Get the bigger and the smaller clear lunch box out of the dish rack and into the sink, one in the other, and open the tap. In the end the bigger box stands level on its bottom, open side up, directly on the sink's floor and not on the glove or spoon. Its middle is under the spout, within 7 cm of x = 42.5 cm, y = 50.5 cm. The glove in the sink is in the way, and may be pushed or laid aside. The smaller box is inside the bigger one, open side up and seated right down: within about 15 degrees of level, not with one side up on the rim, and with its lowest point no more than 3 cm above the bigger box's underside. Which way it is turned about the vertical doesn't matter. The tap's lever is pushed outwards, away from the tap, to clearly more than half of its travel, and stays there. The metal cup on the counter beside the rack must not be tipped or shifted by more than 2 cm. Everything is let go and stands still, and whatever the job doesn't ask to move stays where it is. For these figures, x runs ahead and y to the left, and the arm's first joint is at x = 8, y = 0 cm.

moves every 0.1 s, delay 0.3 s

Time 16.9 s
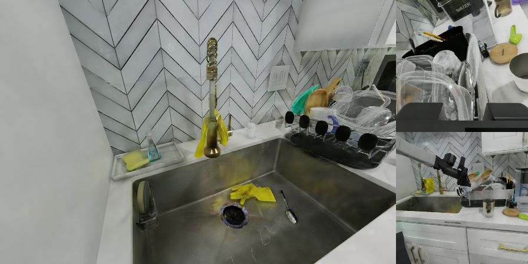C526 R646552351563545563540551424012

R498481494
R494463486503500500490
R490445480506500499490
R481433472507498500490
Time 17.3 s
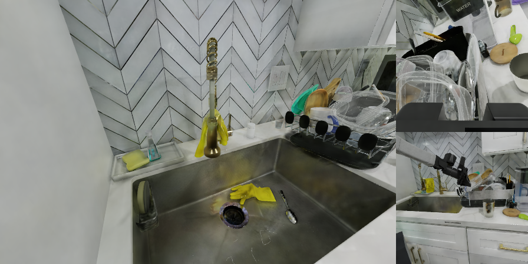C526 R646552351563546563540550423012

R474425470509496500490
R458444473504490502490
R448467478499484503490
R436492484493477506490
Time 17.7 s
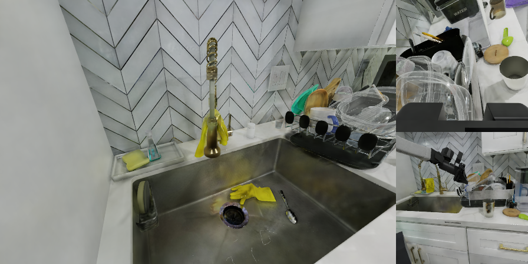C526 R644544344562549561541547422012

R428506487490471507490
R422510489490467508490
R420510490490466509490
R420519490489465509490
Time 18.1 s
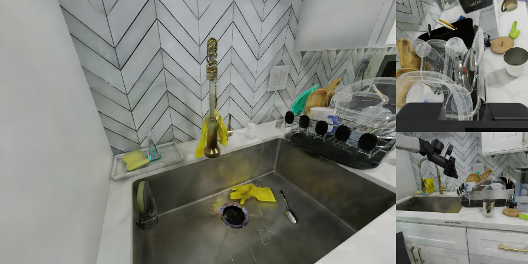C526 R628538337549556567551543426012

R421530493489466509490
R427549495488468508490
R432563495488471507490
R443578493488475506490
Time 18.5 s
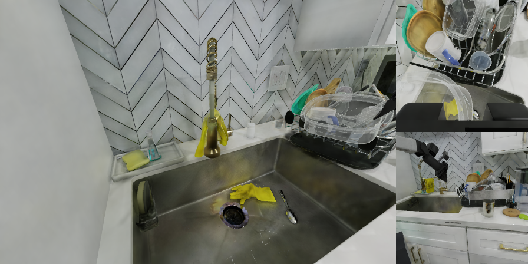C526 R605543334520568570570540441012

R452590490487479504490
R459594489487481503490
R462593488488483502490
R463590488489483502490
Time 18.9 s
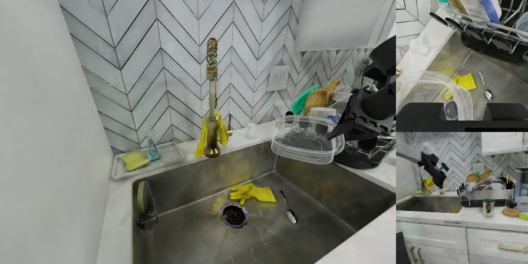C526 R585561338495574567581542460012

R464588488489484502490
R461584488490484502490
R458580489492485502490
R449565495495488503490
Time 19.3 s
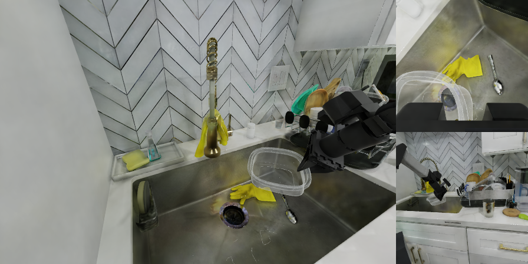C526 R573589341482579559586542470012

R442548503499491503490
R442528507502494503490
R445518508503498503490
R459511506502500502490
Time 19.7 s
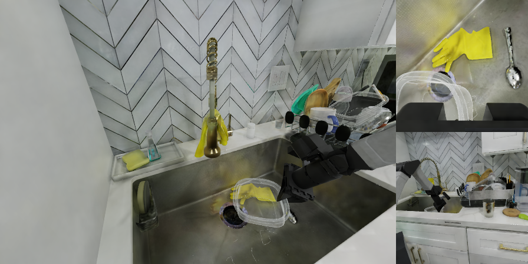C526 R560618339474584547589540478012

R472509505502502501490
R487505503501503500490
R495503502500503500490
R498502501
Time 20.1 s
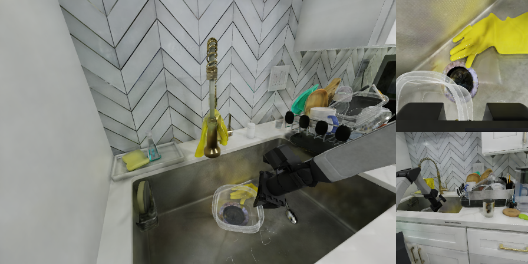C526 R543625341468582547589543485012

R498502500
R499502499
R499503499
R499502499
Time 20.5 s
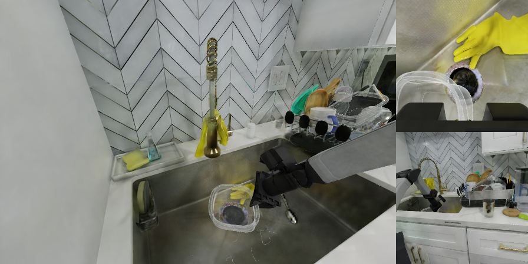C526 R541625342468582548588544484012

R499502499
R498501499
R498500499
hold
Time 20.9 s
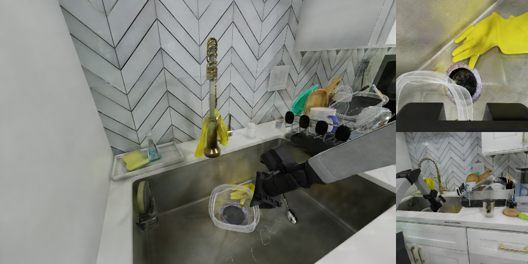C526 R541626342469582548588543482012

hold
hold
hold
R499513497499501499490
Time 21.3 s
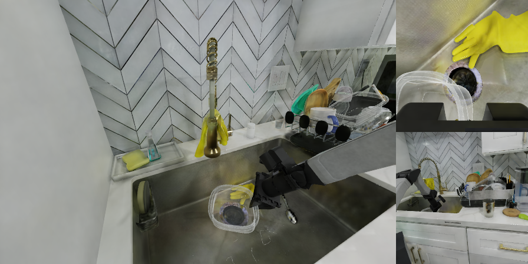C526 R541626341469582548588543482012

R498526494498501499490
R493541492497501499490
R489549489496502500490
R485543494499502501490
R482533500501503503490
R484521506502503503490
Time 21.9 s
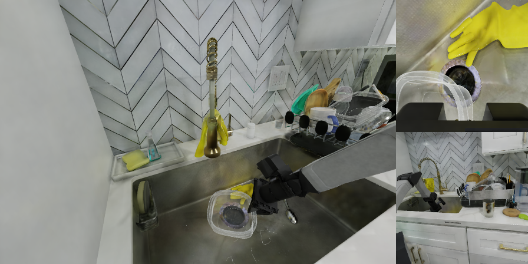C526 R539635340470583547588543481012

R487513509503503503490
R493510508503502502490
R496509507502501502490
R500507503
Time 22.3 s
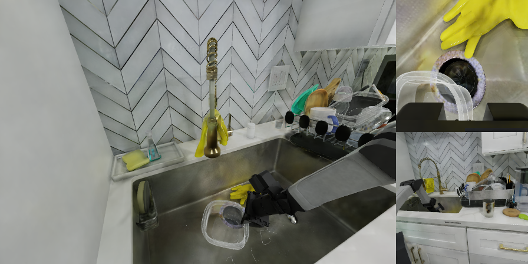C526 R533646340469582548587545480012

R502506500
R503506498
R503506498
R504506497
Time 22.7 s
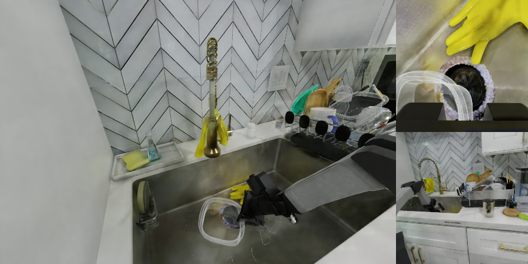C526 R531648343467580551586548480012

R504505497
R504505497
R504505497
R503505497
R503505497
R503505497
R502505496
R502504496
R502505496499500499535
R502504496499500499535
R502504497499500499530
R500497501501500500509
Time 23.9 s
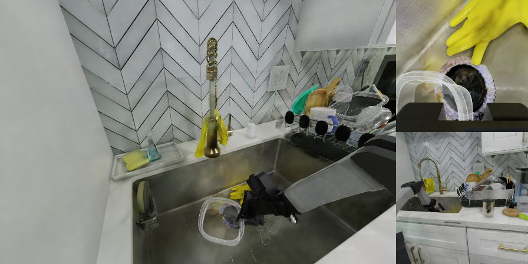C526 R531648343467579551585548481014

R499493503
R500494502
R500494502
R497483507503500501500
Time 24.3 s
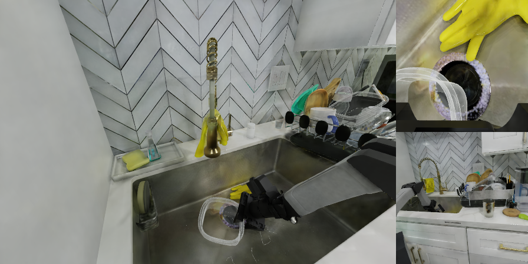C526 R532651341468580550586547480047

R494472511505500502500
R493463510505500503500
R493454509506500503500
R490426513510500505500
R484398521514500508500
R491378523517501510500
R500372519517501509500
R523387509513505505500
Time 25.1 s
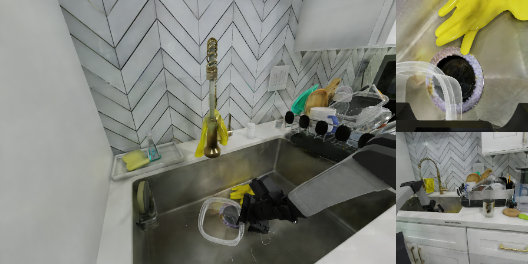C526 R534647338468581549586546479047

R542407501509508501500
R556420499507514497500
R559424501507518495500
R554419504509520495500
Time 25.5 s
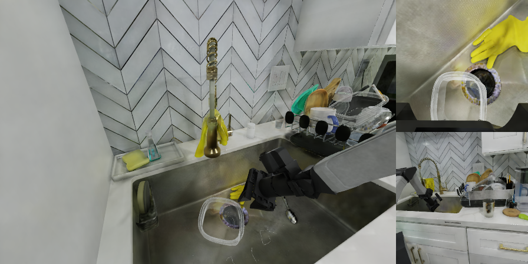C526 R537614339465573558583553482047

R551413506510521496500
R552412508511523496500
R554414508511524495500
R556418509511524495500
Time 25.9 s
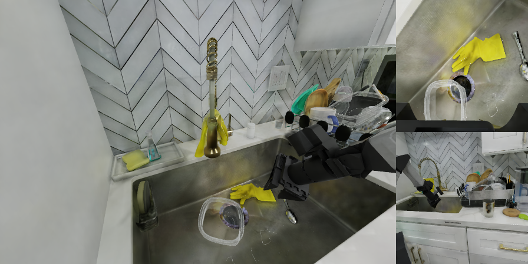C526 R554600335481577561584546470047

R556418513512524494500
R557413523515525495500
R559408529517525495500
R565410533518526494500
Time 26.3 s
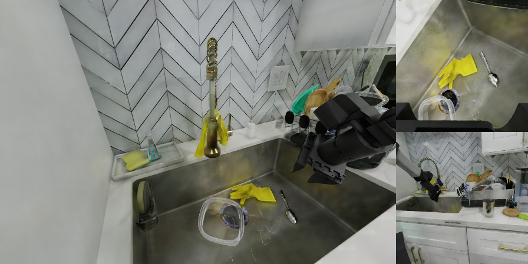C526 R571583333502577563580537452047

R570415534518527493500
R574424537518527492500
R577434539517527492500
R579448541515528491500
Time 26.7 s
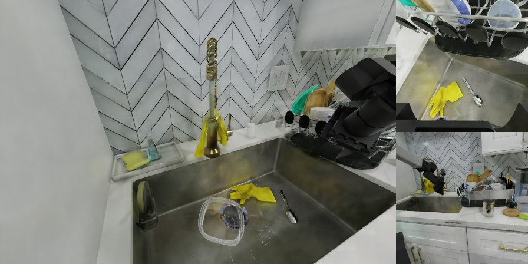C526 R590566339526572564569533435047

R581459539513528491500
R579466538512525491500
R577467537512522492500
R565473532511515494500
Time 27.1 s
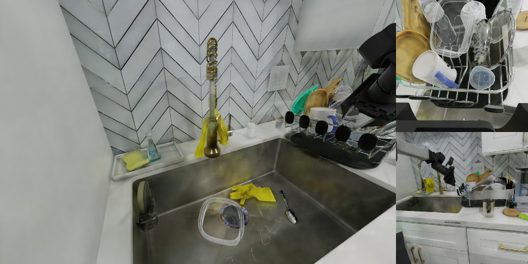C526 R614550352550560562552537423047

R553481527510510496500
R535485519508504497500
R523485514506501498500
R511481508504499499500
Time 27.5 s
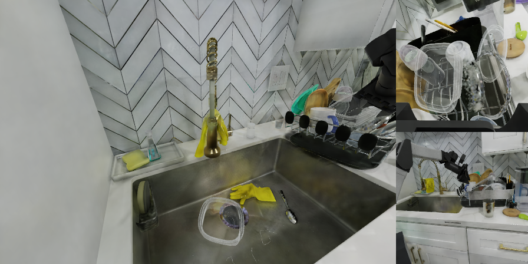C526 R638549365567552553537540416047

R505476506505499499500
R502474505506499500500
R502475503506499500500
R502476503505499500500
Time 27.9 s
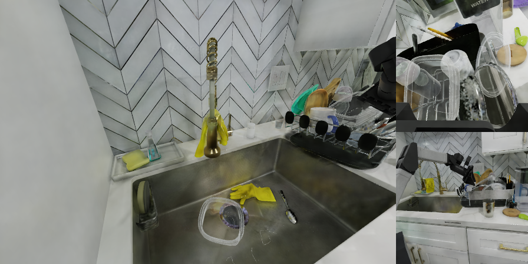C526 R645552368569550552534540415047

R502477503505499500500
R502479502505499500500
R502485500503500500500
R501488499
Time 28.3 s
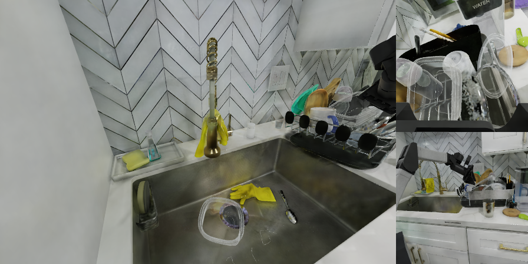C526 R645550369569549553535541416047

R500488499
R499491498
R500492498
R499492498
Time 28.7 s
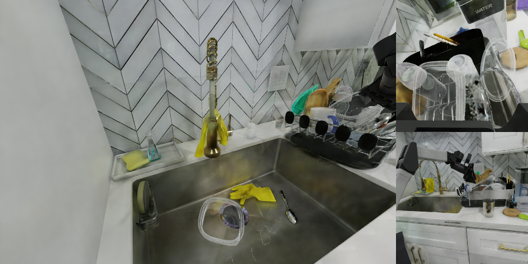C526 R646548370569548554535543417047

R499492498
R500493498
R500495499
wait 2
R500502500
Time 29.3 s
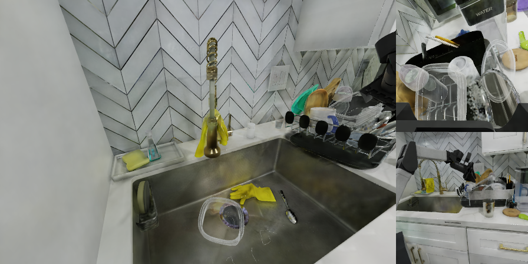C526 R646546370569548555535544417047

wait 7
R509509508499502497486
R518516515499504494486
R528523521498504494500
R534538521495504495500
R531544517493503497500
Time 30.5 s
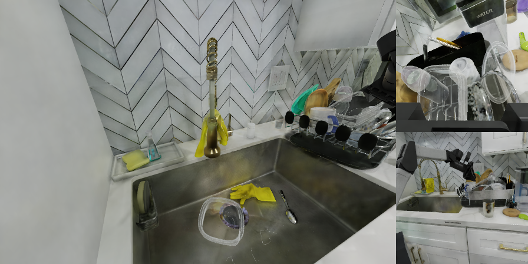C526 R646544370570546555535545418032

R525540515493502498500
R513529511495500499500
R504520508496499499500
R500519505496499500500
